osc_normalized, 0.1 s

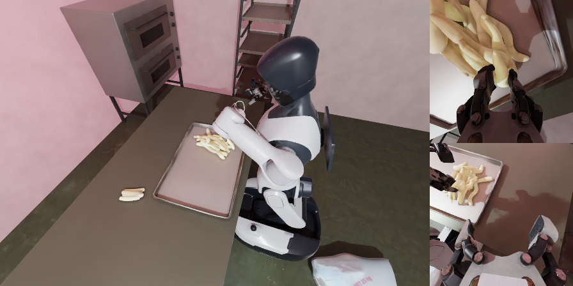R 256 -444 236, 76 30 -58, 39 -92 2, 120. L 326 -151 91, 24 -17 -96, -57 -82 0, 26. Camera 137 692 1016, 20 -63 -75, -95 -31 0

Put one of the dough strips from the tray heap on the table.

[0.000, 0.000, 0.000, 0.000, 0.000, 0.000, -1.00, -0.003, 0.005, 0.122, 0.004, 0.004, 0.000, 0.59]
